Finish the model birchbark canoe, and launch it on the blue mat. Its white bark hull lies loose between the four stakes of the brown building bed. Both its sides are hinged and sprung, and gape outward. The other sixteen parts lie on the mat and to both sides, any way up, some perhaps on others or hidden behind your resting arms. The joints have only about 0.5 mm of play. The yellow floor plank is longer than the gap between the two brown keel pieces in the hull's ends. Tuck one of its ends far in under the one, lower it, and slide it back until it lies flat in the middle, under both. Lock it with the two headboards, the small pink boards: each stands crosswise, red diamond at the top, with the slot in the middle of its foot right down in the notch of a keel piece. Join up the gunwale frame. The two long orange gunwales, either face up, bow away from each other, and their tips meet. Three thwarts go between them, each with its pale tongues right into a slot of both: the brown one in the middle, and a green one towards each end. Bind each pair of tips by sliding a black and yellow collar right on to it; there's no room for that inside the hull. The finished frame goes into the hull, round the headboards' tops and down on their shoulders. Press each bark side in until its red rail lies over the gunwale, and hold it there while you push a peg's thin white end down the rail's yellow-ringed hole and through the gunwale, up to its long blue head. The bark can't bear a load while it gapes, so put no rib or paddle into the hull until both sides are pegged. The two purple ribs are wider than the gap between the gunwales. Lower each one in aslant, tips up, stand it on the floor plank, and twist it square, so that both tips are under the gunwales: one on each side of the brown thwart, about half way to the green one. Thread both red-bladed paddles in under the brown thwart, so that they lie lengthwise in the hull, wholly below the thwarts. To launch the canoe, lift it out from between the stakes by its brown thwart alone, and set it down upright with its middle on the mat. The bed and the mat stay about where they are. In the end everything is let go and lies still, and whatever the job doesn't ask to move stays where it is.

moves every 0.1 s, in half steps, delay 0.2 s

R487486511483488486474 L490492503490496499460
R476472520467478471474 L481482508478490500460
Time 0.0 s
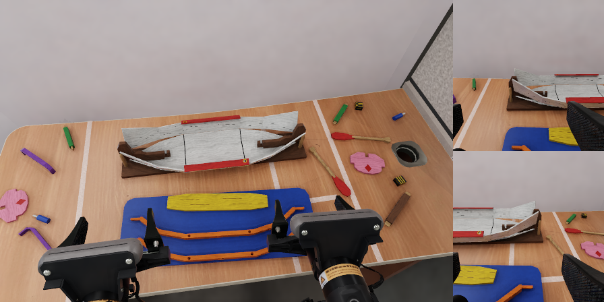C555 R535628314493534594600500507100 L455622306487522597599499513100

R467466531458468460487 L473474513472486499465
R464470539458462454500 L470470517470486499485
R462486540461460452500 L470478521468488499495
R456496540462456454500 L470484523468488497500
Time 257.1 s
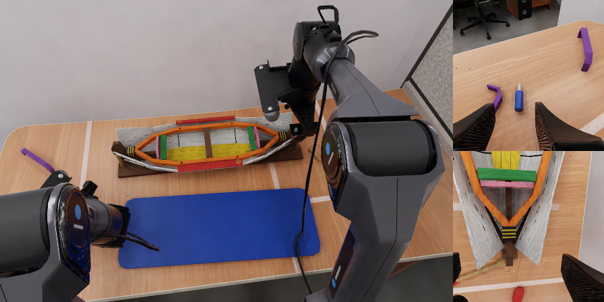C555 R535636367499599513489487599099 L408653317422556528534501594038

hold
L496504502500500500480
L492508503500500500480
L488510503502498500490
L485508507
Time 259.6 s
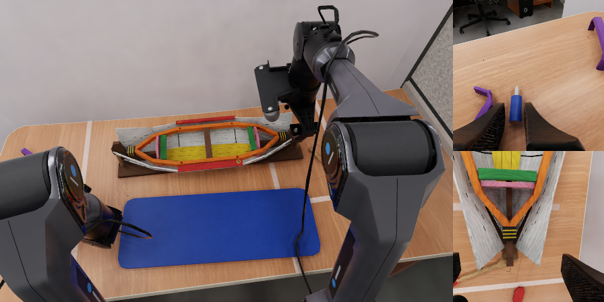C555 R535636367499599513489487599099 L402662319422556527533501594019

hold
L500500500502500500482
L500500500502500500482
L500500500500500500491
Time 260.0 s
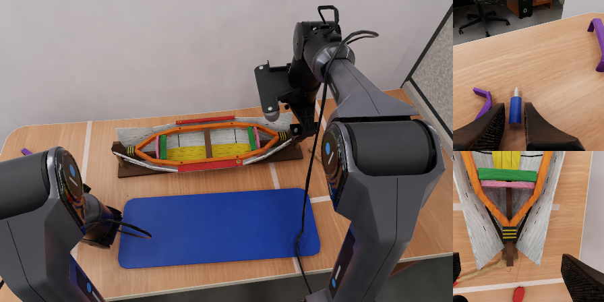C555 R535636367499599513489487599099 L401661320422556528533500594014

L500500498500500500491
L500502498498500500491
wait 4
L502478498504500500491
L504456500508500499491
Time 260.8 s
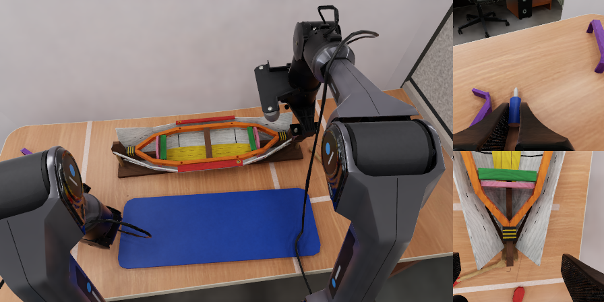C555 R535636367499599513489487599099 L401661320422556528533500594010

L521422512533500489491
L536404522554500479491
L555410534568500465491
L566424543571502453491
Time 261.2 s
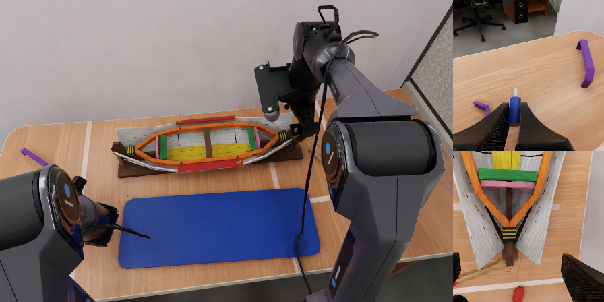C555 R535636367499599513489487599099 L402652322423553534534490593010

L579440552566506442491
L587450559561508436491
L592454568553510429491
L595454574548510426491
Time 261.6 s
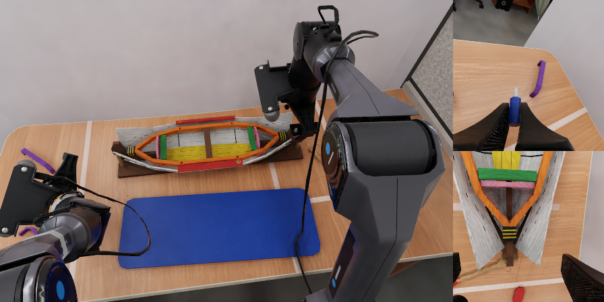C555 R535636367499599513489487599099 L411640328435554553524448582010

L601458574538510421491
L605462575529510416491
L609466577523512412491
L579472552510506439491
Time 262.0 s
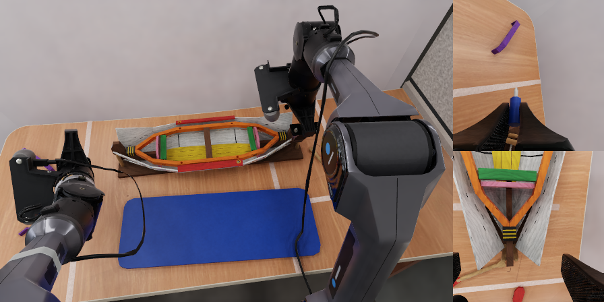C555 R535636367499599513489487599099 L425634339460561569499425566010

L579476552502506438491
L587484557487504432491
L604484567478506421491
L614492568466508420491
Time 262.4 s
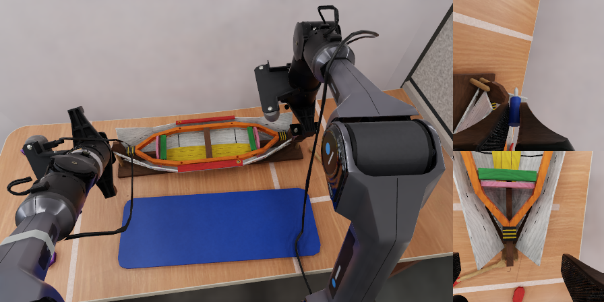C555 R535636367499599513489487599099 L439630349487566574470426560010

L618496566460510422491
L620502564449508429491
L622508563440510434491
L602516546445508450491
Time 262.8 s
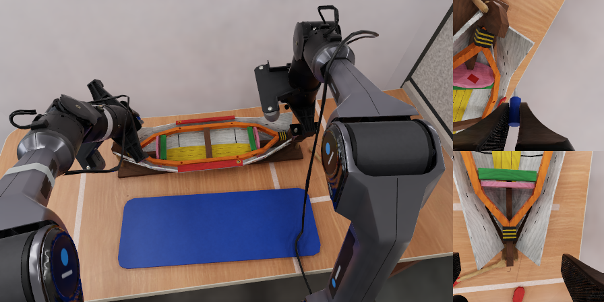C555 R535636367499599513489487599099 L455629362520576562445457571010

L579522530451506465491
L549530513470504481491
L528534503483504490491
L514524497492504497491
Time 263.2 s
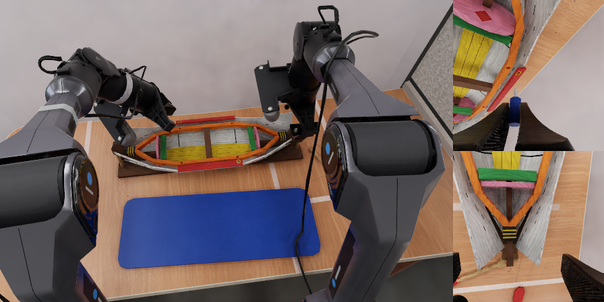C555 R535636367499599513489487599099 L469632371542582539439494579010

L510508497
L510498497
L510494497
L510494497
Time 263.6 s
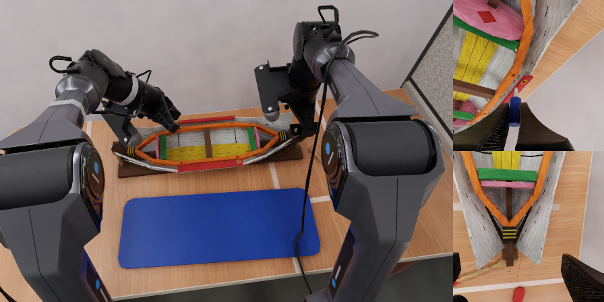C555 R535636367499599513489487599099 L471637372544583534439499579010

L510494497
L508494497
L506496499
L504496500
L502496500
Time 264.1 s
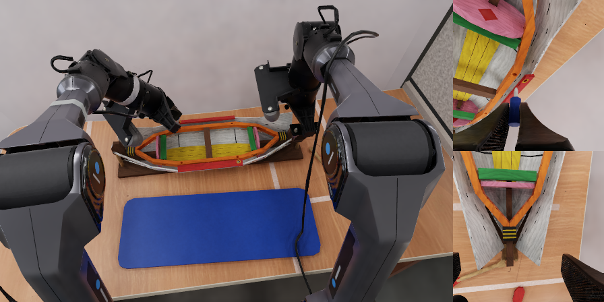C555 R535636367499599513489487599099 L471636371544583534440499580010

L502496500
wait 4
R498512500
R498524502496500500500
R498534500494500499500
R496540500492500499500
R496538500
R498534500496500500500
